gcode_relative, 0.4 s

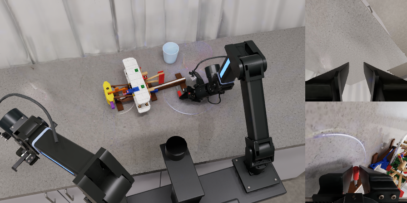R 402 -147 25, 32 67 -67, -3 71 70, 14. L 210 421 262, 27 23 -93, -64 77 0, 26. Camera -237 174 1146, 50 -14 -85, -28 -96 0

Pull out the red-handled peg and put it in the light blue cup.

T1 G91 G1 X0.0 Y0.2 Z-0.3 A0.0 B0.0 C0.0 S0.0
T2 G91 G1 X0.0 Y0.0 Z0.0 A0.0 B0.0 C0.0 S25.6
